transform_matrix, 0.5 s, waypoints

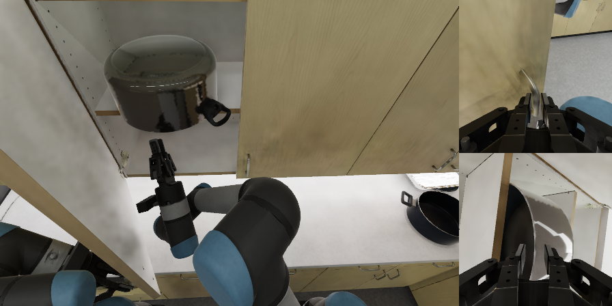R 364 196 626, 70 25 67, -70 10 70, 25. L 80 259 441, -10 -71 -70, -99 14 0, 14. Camera -61 19 1074, 67 -3 -75, -2 -100 2
right matrix: -0.109 -0.703 0.703 0.364 0.962 0.104 0.252 0.196 -0.250 0.703 0.665 0.626; gripper: 0.025
left matrix: -0.099 -0.990 -0.104 0.080 -0.690 0.144 -0.709 0.259 0.717 0.002 -0.698 0.441; gripper: 0.014

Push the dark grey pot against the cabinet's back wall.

right matrix: -0.211 -0.458 0.863 0.360 0.969 0.016 0.246 0.162 -0.126 0.889 0.441 0.677; gripper: 0.000
left matrix: -0.099 -0.990 -0.104 0.080 -0.690 0.144 -0.709 0.259 0.717 0.002 -0.697 0.440; gripper: 0.013
